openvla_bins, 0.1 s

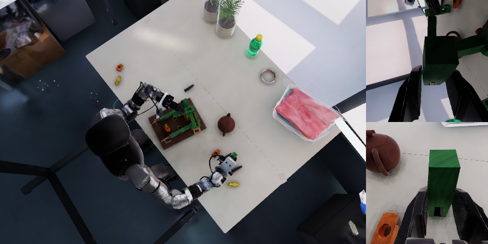R 238 168 1199, 62 -57 55, 75 64 -18, 26. L -4 -50 1140, 84 53 7, -10 2 99, 26. Camera 1257, -1 -26 -97

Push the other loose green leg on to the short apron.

122 124 119 127 136 113 0 129 126 128 119 113 129 0
